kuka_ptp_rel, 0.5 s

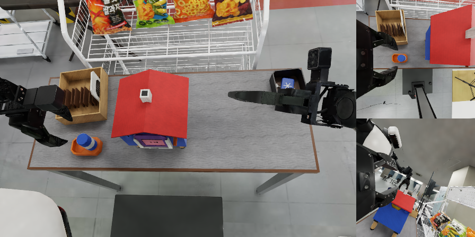R joints -40 -68 52 -75 -91 42 87, 400 -255 312, 7 97 22, 48 16 -87, 61. L joints -66 61 -73 -131 4 67 -73, 376 207 188, -1 -16 -99, -100 3 0, 64. Camera 135 -192 839, 37 11 -92, 0 -99 -12

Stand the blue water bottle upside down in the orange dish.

R: GRIP(62.3)
L: PTP_REL {A1 -2.36, A2 0.32, A3 0.24, A4 -0.86, A5 0.34, A6 0.99, A7 -2.31}
L: GRIP(64.4)
